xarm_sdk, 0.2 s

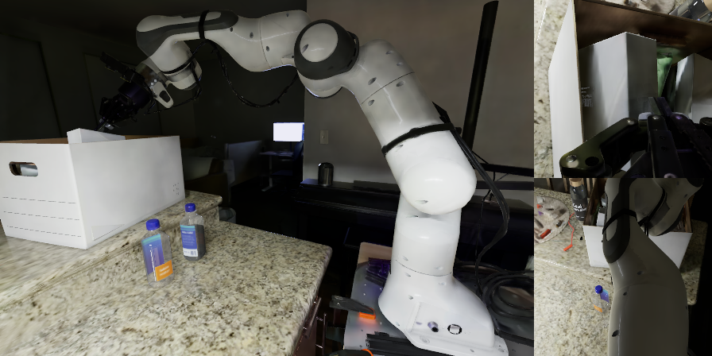R 801 181 403, 35 59 -72, 88 4 46, 3. Camera 109 525 407, 44 -87 -24, -89 -45 -2
arm.set_servo_cartesian([801.0, 180.7, 403.4, 147.4, -30.6, 110.7])
arm.set_gripper_position(33)

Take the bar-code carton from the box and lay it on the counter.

arm.set_servo_cartesian([780.3, 180.2, 413.1, 153.1, -36.6, 108.7])
arm.set_gripper_position(148)
